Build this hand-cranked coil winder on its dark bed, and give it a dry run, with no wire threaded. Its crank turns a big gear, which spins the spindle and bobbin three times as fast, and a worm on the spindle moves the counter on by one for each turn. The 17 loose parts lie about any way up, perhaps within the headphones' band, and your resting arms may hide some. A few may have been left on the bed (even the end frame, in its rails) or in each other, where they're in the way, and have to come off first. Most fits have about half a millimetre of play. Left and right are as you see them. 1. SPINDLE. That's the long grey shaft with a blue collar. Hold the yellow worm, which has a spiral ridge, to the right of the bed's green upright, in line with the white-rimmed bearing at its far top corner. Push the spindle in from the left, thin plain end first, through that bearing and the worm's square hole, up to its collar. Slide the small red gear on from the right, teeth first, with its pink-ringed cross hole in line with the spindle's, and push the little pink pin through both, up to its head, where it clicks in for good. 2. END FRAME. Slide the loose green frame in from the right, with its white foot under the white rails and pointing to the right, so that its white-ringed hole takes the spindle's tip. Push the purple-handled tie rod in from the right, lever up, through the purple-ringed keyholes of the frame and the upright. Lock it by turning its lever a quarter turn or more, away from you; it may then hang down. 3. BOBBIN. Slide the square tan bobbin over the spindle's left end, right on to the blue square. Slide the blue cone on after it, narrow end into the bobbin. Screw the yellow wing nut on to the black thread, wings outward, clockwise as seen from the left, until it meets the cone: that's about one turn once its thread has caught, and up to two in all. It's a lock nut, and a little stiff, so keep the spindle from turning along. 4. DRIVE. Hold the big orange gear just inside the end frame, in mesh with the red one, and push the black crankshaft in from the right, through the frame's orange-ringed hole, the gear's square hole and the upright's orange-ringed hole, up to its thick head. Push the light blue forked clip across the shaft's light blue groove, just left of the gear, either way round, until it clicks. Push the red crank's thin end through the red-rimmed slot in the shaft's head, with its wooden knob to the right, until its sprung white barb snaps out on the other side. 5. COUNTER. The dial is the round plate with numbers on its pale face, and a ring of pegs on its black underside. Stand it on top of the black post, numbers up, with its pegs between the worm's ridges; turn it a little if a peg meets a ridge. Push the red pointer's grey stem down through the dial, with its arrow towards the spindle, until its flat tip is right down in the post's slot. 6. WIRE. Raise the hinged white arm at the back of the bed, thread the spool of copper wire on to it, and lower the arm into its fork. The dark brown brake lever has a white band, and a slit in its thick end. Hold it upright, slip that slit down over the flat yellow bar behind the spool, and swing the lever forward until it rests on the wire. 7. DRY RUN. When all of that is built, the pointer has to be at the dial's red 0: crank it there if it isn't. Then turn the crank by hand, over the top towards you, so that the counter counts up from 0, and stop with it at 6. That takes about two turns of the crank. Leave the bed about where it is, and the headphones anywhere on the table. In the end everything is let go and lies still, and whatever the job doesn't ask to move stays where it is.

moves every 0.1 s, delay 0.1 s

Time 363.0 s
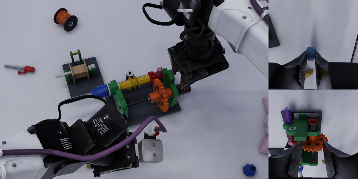C562 R539641333523597508534500406040 L504663290558581511513505401014

L529453536505493467490
L527452536506494468490
L524452534506495470490
L522452532507496471490
L521452532508497473490
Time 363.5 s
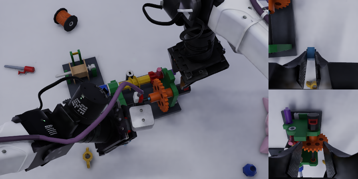C562 R539641333523597508534500406040 L508656302575563521527501404014

L520454532508498474490
L521458533508499476490
L521463534508499478490
L519471525507501483490
L520471524507501484490
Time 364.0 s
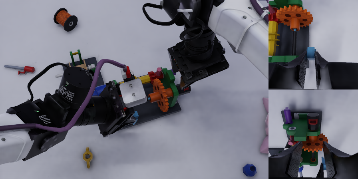C562 R539641333523597508534500406040 L511649313583547529533499406014

L521468523508501484490
L521467526508501484490
L519468523508501485490
L518465523508501486490
L516465521509501486490
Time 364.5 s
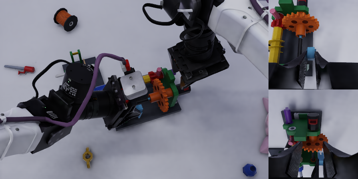C562 R539641333523597508534500406040 L514650317586541530534498406014

L516466522508501487490
L515468521508501487490
L515468520508501487490
L515468520508501487490
L514468518508501488490
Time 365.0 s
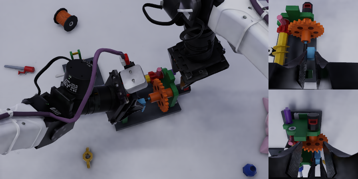C562 R539641333523597508534500406040 L516649321588537531535497406014

L512468517508501489490
L511467516508501490490
L510467516509500491490
L510467515509500491490
L509469515508500491490
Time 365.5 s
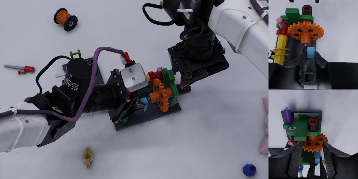C562 R539641333523597508534500406040 L517649321589535530533496406014

L508471515508500492490
L506476513507499493490
L503485509506499496490
L501497501
L501504496
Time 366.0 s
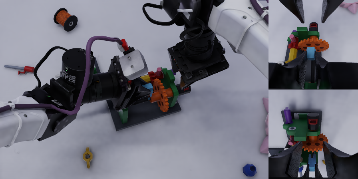C562 R539641333523597508534500406040 L519640326591525533534501406014

L500506495
L500507495
L500507496
L499507496
L499507497
L499506497
L498506497
L499506497
L499506497
L499505498
L499503498
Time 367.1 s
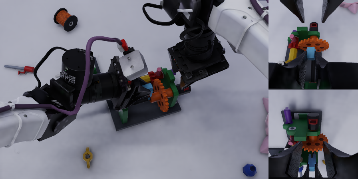C562 R539641333523597508534500406040 L519640326591525533534500406014

hold
hold
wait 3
L501502500
L501505500499500499490
L501505500
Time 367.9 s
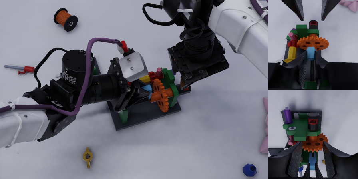C562 R539641333523597508534500406040 L518642326591526533534500406014

L502506500
L503503501
L503499502501500497490
L503497502501500497490
L503495501501500497490
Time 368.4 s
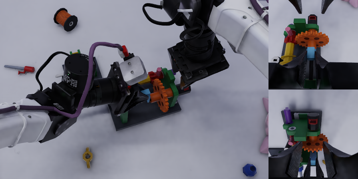C562 R539641333523597508534500406040 L518646325590528532534499406014

L503494501501500497490
L503494501
L503495501
L502496501
L501498500
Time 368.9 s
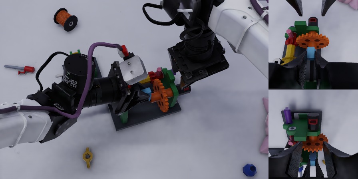C562 R539641333523597508534500406040 L519645326591526533534500406014

hold
hold
hold
hold
L500502500
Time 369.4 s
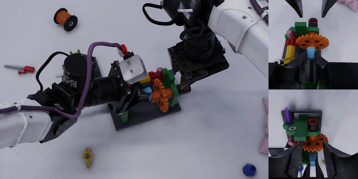C562 R539641333523597508534500406040 L519644326591526533534499406014

L500504499
L500505499
L500507499
L500507499
L501506500
L501506499
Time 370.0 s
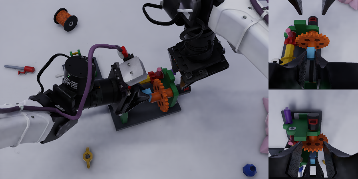C562 R539641333523597508534500406040 L519646326591526533534499406014

L500506499
L500507499
L500508499
L500508499
L500508499
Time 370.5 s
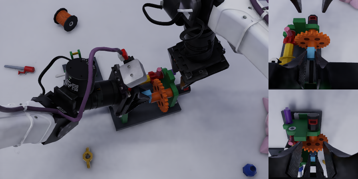C562 R539641333523597508534500406040 L519648326591525533534499406014

L498511498
L497513497497500502490
L497513497497500503490
L496516497496500504490
L496517496495500504490
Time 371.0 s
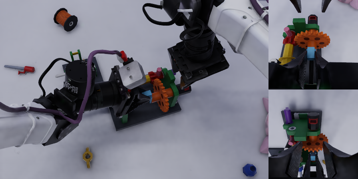C562 R539641333523597508534500406040 L519648326591524533534500406014

L495519495494500505490
L494519494494500505490
L494519494494500505490
L494518494494500505490
L494518495494500505490
L494519495494500505490
L494519494494500505490
L494518494494500505490
L494518495494500505490
L495518495494500505490
L495517495494500505490
L496517494495500505490
L496516494495500504490
L496513495496500504490
L495511496496500503490
L495509497497500502490
L495507497498500502490
L496505497499500501490
L497503497
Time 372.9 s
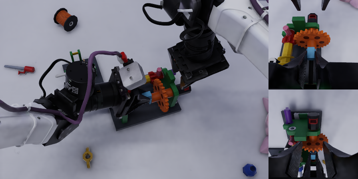C562 R539641333523597508534500406040 L519649326591524533534499406014

L497503497499500501514
L497503497499500501513
L497503497499500501512
L498498501
L497499502
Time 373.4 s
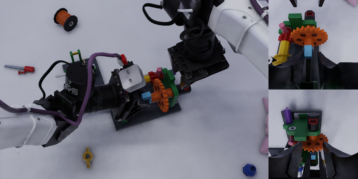C562 R539641333523597508534500406040 L519651324592525531532498405025

L497499502
L497499502
L497499502
L497499502
L497499502
L497499502
L498499502
L497499502
L497499502
L497499502
R503505514503497499505 L497491502
R507511528507495499505 L497483502
R506511527507494498500 L497483502
R512515536509493496500 L498478503
R517520539509492494500 L500474503
R520525545510491493500 L501470503
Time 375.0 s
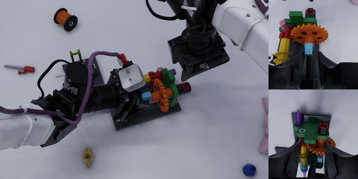C562 R540641340521596518538509408045 L518651324591528532534497406026

R517525536507493493500 L502470503503500497500
R519525538507493492500 L503470503504500496500
R519524540508492491500 L504470506505500495500
R524524545510492489500 L505470506506500495500
R521523536507494490500 L505470507506500494500
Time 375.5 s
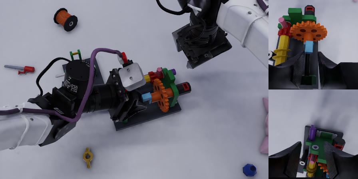C562 R545645353523592530546517413045 L517651323590532531534495406026

R524522537508494489500 L505470507506500494500
R525521538508494489500 L505471507506500494500
R530522543510494488500 L506471508507500494500
R526520536508496489500 L506472509507500494500
R529521535508496488500 L505476508507500494500
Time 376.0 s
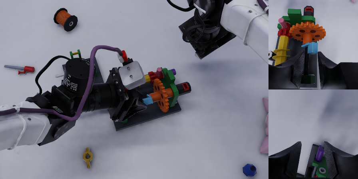C562 R553649365529586542553522418045 L517648323590532530534494406026

R530520536508496487500 L503484506505500496500
R534521540509496486500 L502492504504500497500
R530519533507498488500 L501497503
R533520531507498487500 L500498503
R535519531508498485500
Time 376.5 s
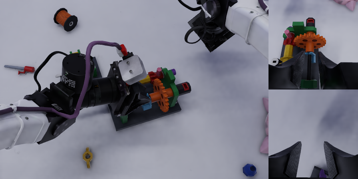C562 R563653376536578550559523422045 L519643324591526531533498406026

R539521534509498484500 L499503501
R534519529507500486500 L499505500
R537519527507501486500 L500505499
R539517526508501485500 L500505499
R538517524507501485500 L499505499
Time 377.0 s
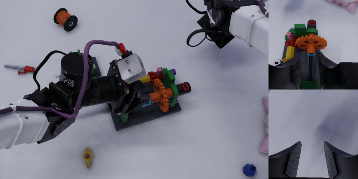C562 R573657384545569557563521425045 L518642325592524532533499406026

R544519523507502484500 L499505499
R546519522507503483500 L500505499
R544518518507503483500 L500505499
R542516515506504484500 L499505499
R540513512506504485500 L500505499
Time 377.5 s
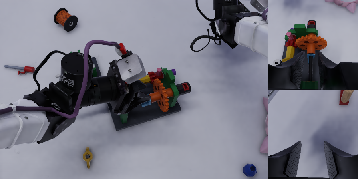C562 R587662390556557560565515426045 L518642325592524532533499406026

R538511510506504486500 L499505499
R542512507505505485500 L499505499
R543513504504506485500 L500505499
R541513503504506486500 L500504499
R535511501503506488500 L499503499
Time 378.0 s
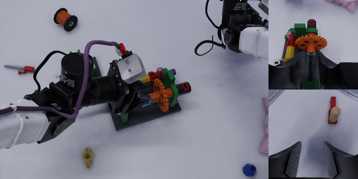C562 R600665392566545560564509424045 L518643325591525532533498406026

R529509500503505489500 L499502499
R524508499503505491500 L499501499
R521509498502504492500 L499501499
R519510497502504493500
R519511496501504494500
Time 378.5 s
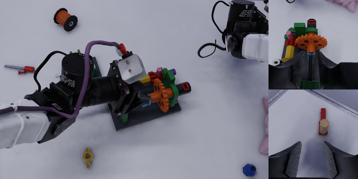C562 R608665392572537559562505422045 L518643325591525532533498406026

R518511496501504495500
R518511496501504495500
R516512496500504495500
R513513496500504496500
R510512496500503497500
